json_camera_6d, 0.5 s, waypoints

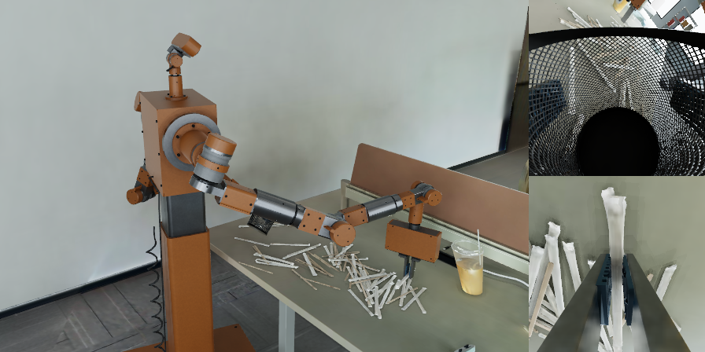R 458 308 1656, -1 94 34, 82 20 -54, 8. L 2 144 1888, 70 58 -41, -25 -34 -91, 88. Base. Camera 895, 0 -94 -34
{"right": {"position": [0.458, 0.308, 1.656], "rotation": [0.574, -0.275, 0.772, 0.819, 0.202, -0.537], "gripper": 0.008}, "left": {"position": [0.002, 0.144, 1.888], "rotation": [0.668, -0.738, 0.093, -0.250, -0.341, -0.906], "gripper": 0.088}, "base": [0.000, 0.000, 0.000]}

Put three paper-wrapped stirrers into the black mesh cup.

{"right": {"position": [0.459, 0.289, 1.650], "rotation": [0.575, -0.282, 0.768, 0.818, 0.199, -0.539], "gripper": 0.000}, "left": {"position": [0.001, 0.144, 1.888], "rotation": [0.669, -0.738, 0.094, -0.250, -0.342, -0.906], "gripper": 0.074}, "base": [0.000, 0.000, 0.000]}
